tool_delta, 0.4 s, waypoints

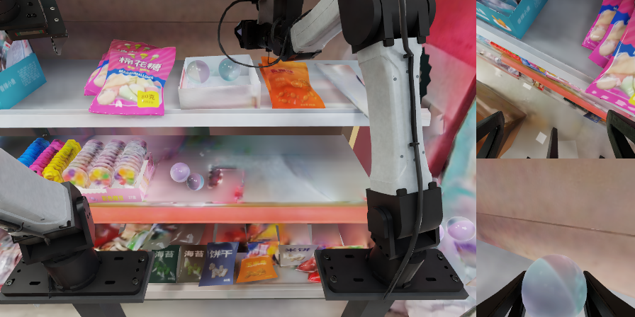R 23 186 846, -51 7 86, 86 7 50, 52. L -343 133 460, -31 79 53, 86 0 51, 98. Camera 598, 0 60 80, 100 -1 0

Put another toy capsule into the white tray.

R505448472477496500495 L500499500500501500501
